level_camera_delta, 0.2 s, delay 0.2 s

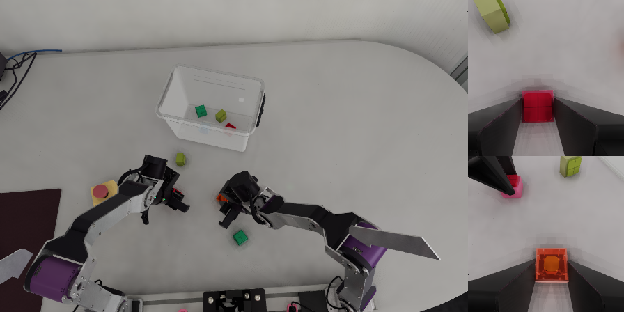R -45 906 272, -54 77 34, 54 0 84, 31. L -197 903 286, 18 94 30, 85 1 -53, 31. Camera 923, -2 91 41, 100 2 0

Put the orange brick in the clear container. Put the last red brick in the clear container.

R506477495500500500475 L499479495500500500474
